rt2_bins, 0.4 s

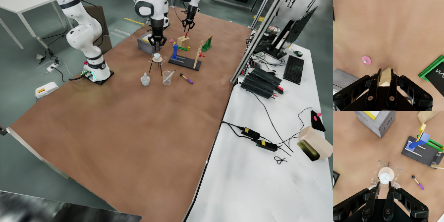R 356 -235 224, 1 0 -100, 85 53 1, 30. L 367 361 118, -3 -24 -97, 94 33 -11, 33. Camera 860 -1147 876, -22 54 -81, 89 46 7

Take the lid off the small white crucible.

0 128 128 128 128 128 128 169 90 113 114 147 125 103 158
